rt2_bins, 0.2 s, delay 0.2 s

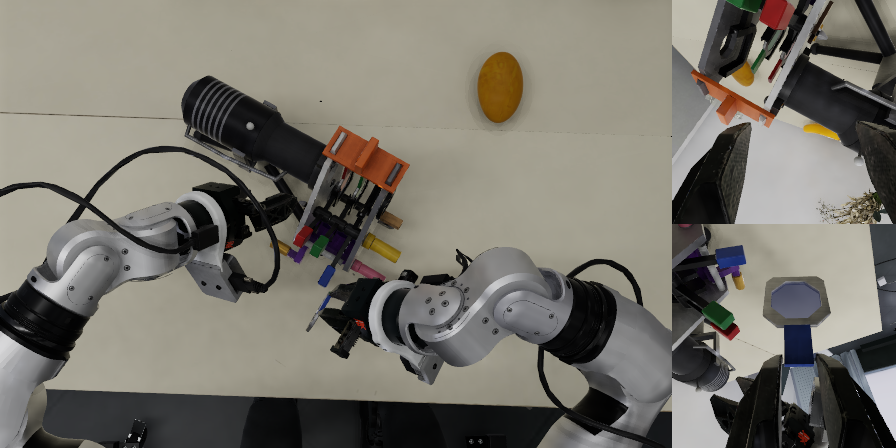R 215 19 229, 17 58 -80, -87 46 15, 16. L 333 95 211, 48 -51 -71, 25 86 -45, 59. Camera 144 13 840, 25 1 -97, 3 -100 0

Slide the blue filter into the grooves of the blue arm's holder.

0 139 125 127 111 105 128 255 128 128 128 128 128 128 69
